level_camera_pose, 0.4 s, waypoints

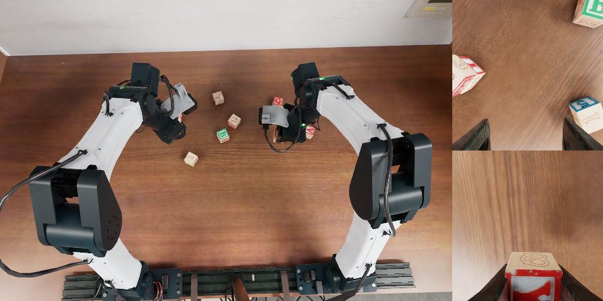R 152 726 323, -31 95 -2, 11 5 99, 30. L -149 693 333, 26 94 21, 65 -1 -76, 54. Camera 789, -1 93 35, 100 1 0
R538681331469595498511505599030 L463673333526594521565499424054

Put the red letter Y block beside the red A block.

R539686329467594498497501600000 L463673333526594521564499424054
